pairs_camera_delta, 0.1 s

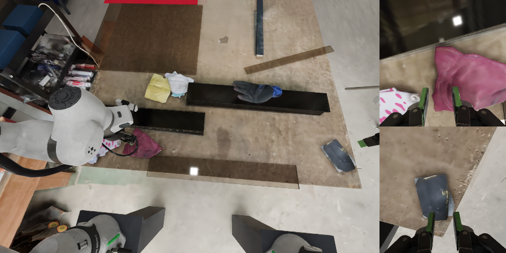R 597 51 549, 4 36 93, 96 -28 6, 31. L -256 57 676, 4 35 93, 94 30 -16, 38. Camera 675, -4 -36 -93

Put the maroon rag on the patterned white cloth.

R: position x=+0 y=+0 z=+0 rotation rx=+0.0 ry=+0.0 rz=+0.0 grip=-1 | L: position x=+0 y=+1 z=+5 grip=-1
